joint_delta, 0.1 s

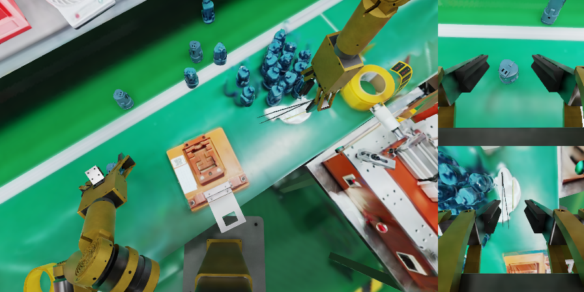R joints 11 77 123 50 -43 61 106, 494 -226 126, 0 0 -100, -95 -32 0, 39. L joints 73 111 -32 -109 51 139 -72, 318 313 89, 50 35 -79, 58 -81 1, 68. Camera 201 -3 766, 25 2 -97, 1 -100 -2

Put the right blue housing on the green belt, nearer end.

R500500500500500500500501 L544473494523481439454502
